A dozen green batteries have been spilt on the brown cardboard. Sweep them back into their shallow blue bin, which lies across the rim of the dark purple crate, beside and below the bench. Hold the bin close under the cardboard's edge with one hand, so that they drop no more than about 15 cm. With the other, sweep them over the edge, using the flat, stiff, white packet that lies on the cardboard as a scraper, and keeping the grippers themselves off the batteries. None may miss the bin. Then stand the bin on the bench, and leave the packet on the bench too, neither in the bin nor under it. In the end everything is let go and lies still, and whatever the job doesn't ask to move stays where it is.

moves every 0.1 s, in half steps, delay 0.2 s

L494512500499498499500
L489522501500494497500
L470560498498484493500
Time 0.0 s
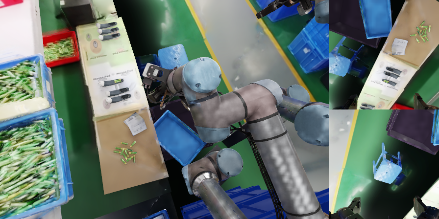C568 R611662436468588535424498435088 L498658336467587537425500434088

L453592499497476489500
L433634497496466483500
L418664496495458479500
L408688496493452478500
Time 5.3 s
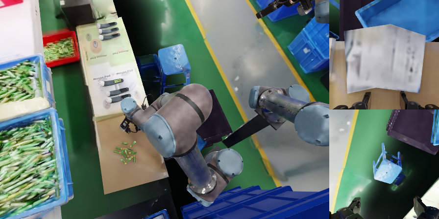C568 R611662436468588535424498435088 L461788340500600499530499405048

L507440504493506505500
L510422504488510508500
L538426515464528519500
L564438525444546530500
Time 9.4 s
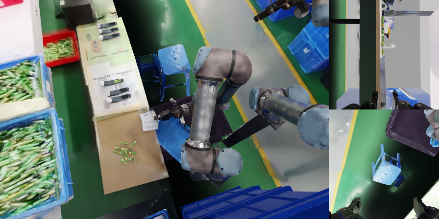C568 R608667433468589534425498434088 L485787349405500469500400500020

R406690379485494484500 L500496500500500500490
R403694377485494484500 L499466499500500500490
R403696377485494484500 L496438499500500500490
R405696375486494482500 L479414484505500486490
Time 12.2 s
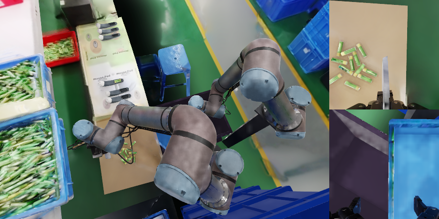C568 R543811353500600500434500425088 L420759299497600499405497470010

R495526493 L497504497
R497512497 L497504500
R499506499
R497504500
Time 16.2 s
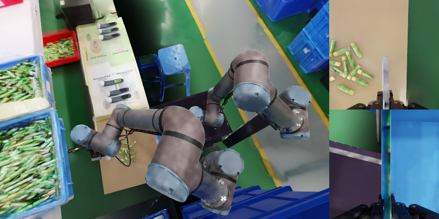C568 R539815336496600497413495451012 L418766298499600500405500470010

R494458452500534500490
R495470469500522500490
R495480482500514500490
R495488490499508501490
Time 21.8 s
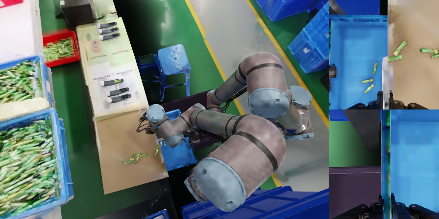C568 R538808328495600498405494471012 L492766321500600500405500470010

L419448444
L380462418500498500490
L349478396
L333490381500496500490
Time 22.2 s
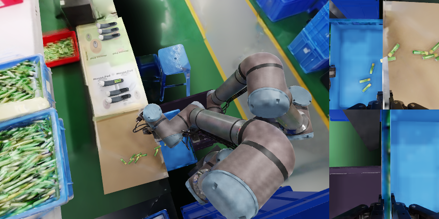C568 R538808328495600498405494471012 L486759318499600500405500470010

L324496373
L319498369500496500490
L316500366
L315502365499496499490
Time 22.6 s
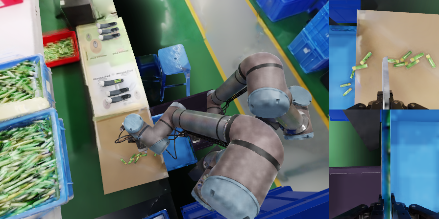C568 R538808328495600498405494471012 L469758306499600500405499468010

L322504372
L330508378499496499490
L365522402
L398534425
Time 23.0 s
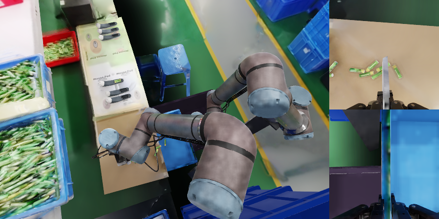C568 R538808328495600498405494471012 L447758290500600500406500467010

L438548453
L467560474
L489550488
L501538496
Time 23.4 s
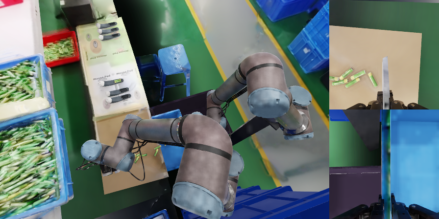C568 R538808328495600498405494471012 L433761281500600500406500466010

L527524505
L549514514
L569508524
L583500531
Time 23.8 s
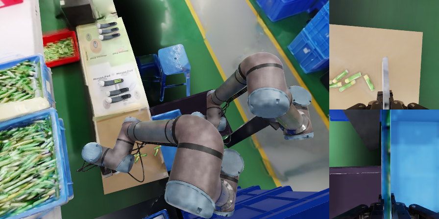C568 R538808328495600498405494471012 L433766280500600500406500466010

L591500533
L596500534
L597500535
L597500535
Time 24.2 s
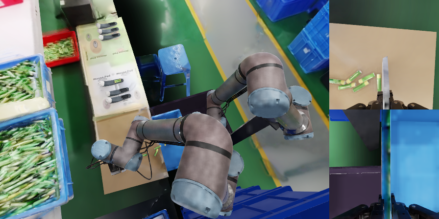C568 R538808328495600498405494471012 L442767283500600500406500466010

L597500535
L597500535
L597500535
L597500535
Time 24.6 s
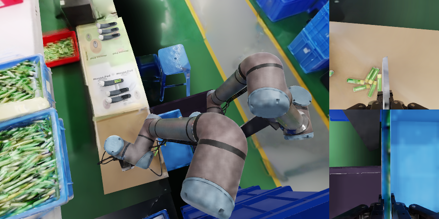C568 R538808328495600498405494471012 L456767288500600500406500466010

L597500535
L597500535
L600500535
L600500535
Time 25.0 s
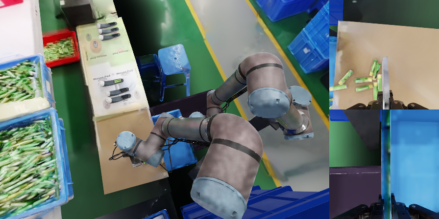C568 R538808328495600498405494471012 L467766293500600500406500466010

L600500535
L597500535
L597500535
L597500535
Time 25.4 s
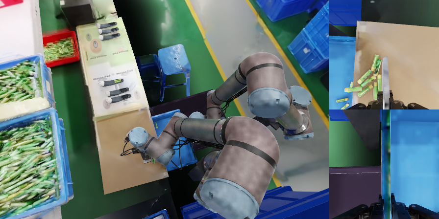C568 R538808328495600498405494471012 L478766297500600500406500466010

L594500533
L591500533
L574500525
L559500521
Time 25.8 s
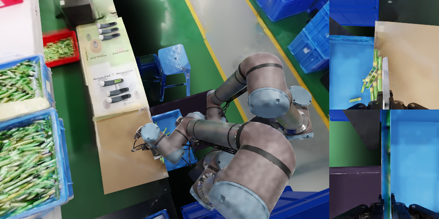C568 R538808328495600498405494471012 L491766301500600500406500466010

L538500512
L523500507
L513500503
L506500502
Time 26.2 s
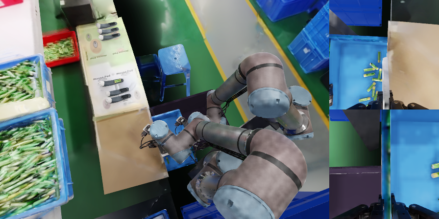C568 R538808328495600498405494471012 L497766304500600500406500466010

hold
hold
hold
hold
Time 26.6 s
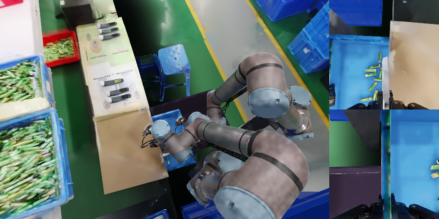C568 R538808328495600498405494471012 L498766304500600500406500466010

L488496492
L477490487
L446476471
L417464458500502503490
R505502510 L372468445501512511490
R512502519 L336476437501520520490
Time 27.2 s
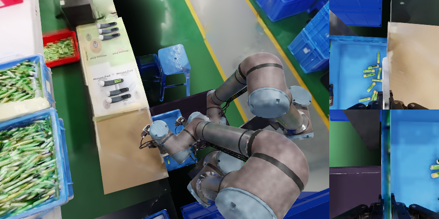C568 R538808328495600498405494471012 L495765303500600500406500466010

R525502544 L305488434502530528490
R538502563503500500490 L282498432501538535490
R547502579 L269506431500542540490
R552502589 L262510430500546543490
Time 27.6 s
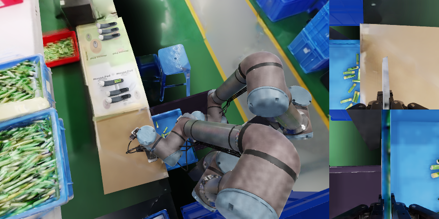C568 R540808330495600498405494470012 L478762296493600501404494473010

R554498593 L259512431500546543490
R554496593 L258512429500548543490
R540454576 L258512429498548544490
R526416555 L258514429498548544490
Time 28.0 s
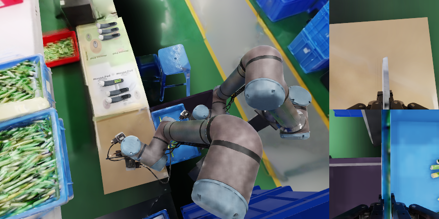C568 R545808340495600499405495470012 L450763289477597504403478491010

R512376535 L259514431498548544490
R504350522499498501490 L259514431498548544490
R500336516 L262514430500548543490
R498328511 L264514432500546543490
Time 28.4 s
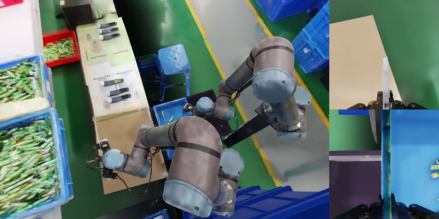C568 R549800348495600499405495470012 L421764281462592510409461510010

R493330507 L305526439501538535490
R490332505 L345536448500530527490
R451370480 L396540461500520518490
R417406455 L433542470499512513490
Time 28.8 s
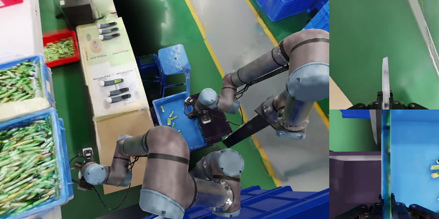C568 R548777349494600499405494470012 L391767273448583520421445527010

R380446431 L462532480499506507514
R355472414 L481522486499502504507
R341492405 L498518487500502503517
R334502398 L509518487499500501517
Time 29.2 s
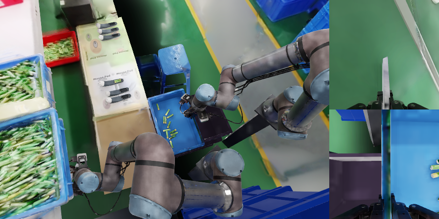C568 R540767345494600499405494469012 L384771270446581522425441531010

R331506395 L520528486500500500520
R329508394 L529538486500500500511
R328510395 L533546484500500500514
R328510395 L536550484500500500509
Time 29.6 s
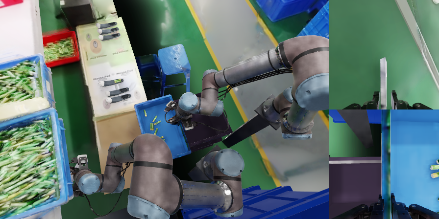C568 R520766334494600499405494469012 L384773269445581522426441531024

R335512399 L539550481500500500510
R341514402 L541548481500500500508
R381524426 L551536476500500500506
R418536451501502499490 L559526472
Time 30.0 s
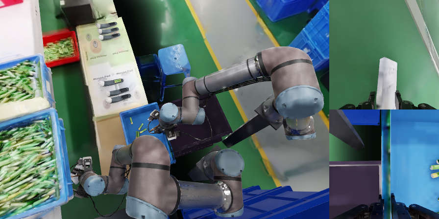C568 R497767320494600499405494469012 L389779267445581522426441531036

R454546473501502496490 L561502471499498499510
R475552489502500494490 L559482472500496497509
R488546495 L547440477498492493529
R494538500 L536410481499488489528
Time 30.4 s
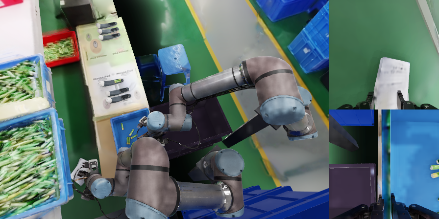C568 R488771314494600499405494470012 L395782264446581522425441531039

R497526500 L526398486499486486540
R499518501 L521392489499484486540
R497512500501500499516 L515410492499486489531
R500510500500500500516 L511428494500490492520
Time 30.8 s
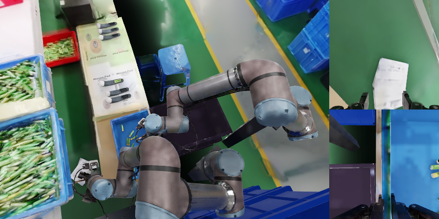C568 R487775314496600500405496470012 L400773262448583520422445528062

R500508500500500500523 L507452495500492494512
R500506500500500500523 L505470497
R500486500499500499515 L503484497
R503466500500500497507 L501492499
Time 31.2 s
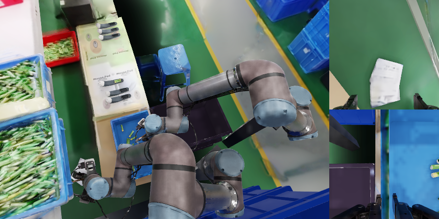C568 R486776314496600500405496470028 L401763261451585517418448524088

R503438500 L501496499
R500408503
R504388520500500500526
R508376539500500500525
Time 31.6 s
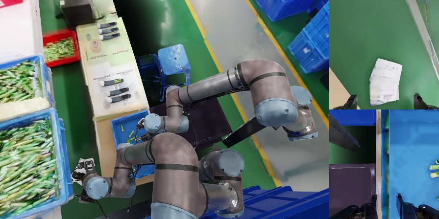C568 R487772314497600500405497470035 L402762261451586517418448523088

R510376552500500500540
R512378562500500500540
R510400555500500500539
R508422545500500500527
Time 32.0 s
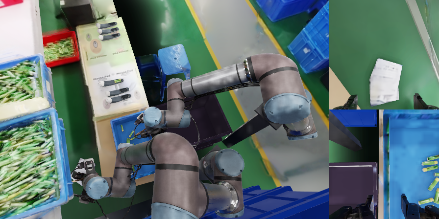C568 R488759317497600500405497469055 L402762261451586517418448523088

R506448529500500500515
R502468518500500500512
R502482510
R500490506
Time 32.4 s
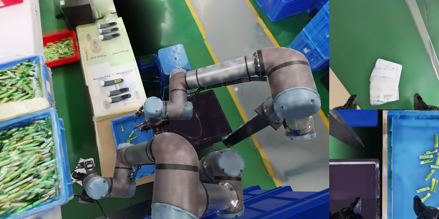C568 R489749323497600500405497469087 L402762261451586517418448523088

R500494503
R500496503
R499496501
hold
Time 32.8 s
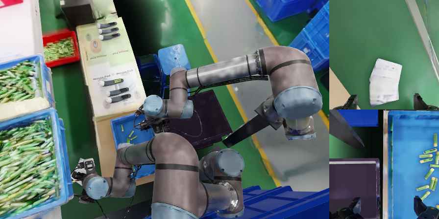C568 R489748323497600500405497469088 L402762261451586517418448523088

hold
hold
hold
hold
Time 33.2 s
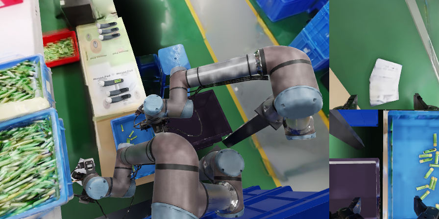C568 R489747324497600500405497469088 L402762261451586517418448523088

hold
hold
hold
hold
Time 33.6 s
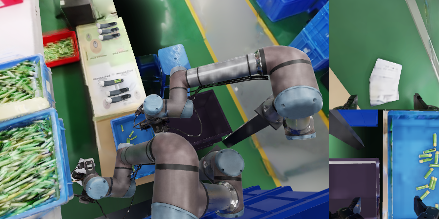C568 R489747324497600500405497469088 L402762261451586517418448523088

hold
hold
hold
hold
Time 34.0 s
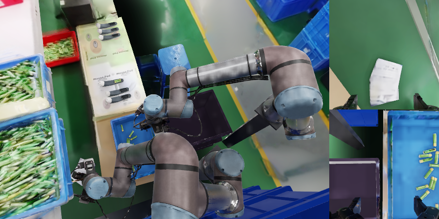C568 R489747324497600500405497469088 L402762261451586517418448523088

hold
hold
hold
hold
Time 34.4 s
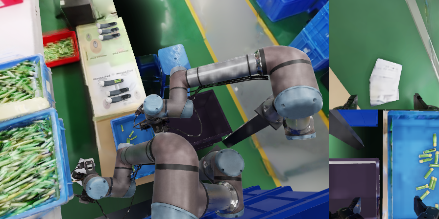C568 R489747324497600500405497469088 L402762261451586517418448523088

done
